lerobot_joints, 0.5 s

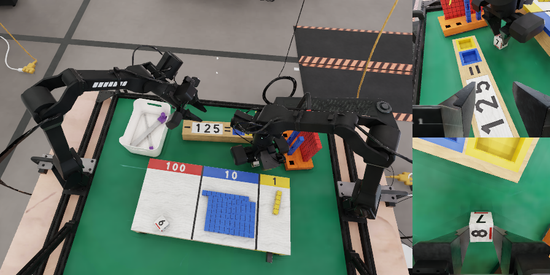R joints -24 116 79 -59 -5 -135, 132 -140 28, -12 -5 -99, 34 -94 0, 29. L joints 47 106 71 -17 47 45, 231 66 136, -22 -82 -54, -97 26 0, 36. Camera -198 21 824, 45 3 -89, 9 -100 2
{"right_j1.pos": -24.1, "right_j2.pos": 116.0, "right_j3.pos": 79.2, "right_j4.pos": -59.0, "right_j5.pos": -5.3, "right_j6.pos": -135.3, "right_grip.pos": 37, "left_j1.pos": 46.7, "left_j2.pos": 106.5, "left_j3.pos": 70.6, "left_j4.pos": -17.3, "left_j5.pos": 47.4, "left_j6.pos": 44.8, "left_grip.pos": 45}

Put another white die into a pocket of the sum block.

{"right_j1.pos": -23.9, "right_j2.pos": 114.9, "right_j3.pos": 81.3, "right_j4.pos": -61.9, "right_j5.pos": -5.4, "right_j6.pos": -134.5, "right_grip.pos": 0, "left_j1.pos": 46.7, "left_j2.pos": 106.5, "left_j3.pos": 70.6, "left_j4.pos": -17.3, "left_j5.pos": 47.4, "left_j6.pos": 44.8, "left_grip.pos": 45}
